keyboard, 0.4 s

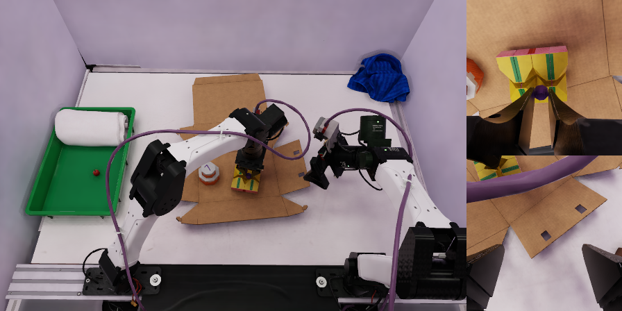R 220 808 465, -70 58 42, 52 1 85, 92. L 45 876 478, 7 97 24, 96 0 -28, 16. Camera 943, 0 85 52, 100 0 0

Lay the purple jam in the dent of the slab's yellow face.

L> x16
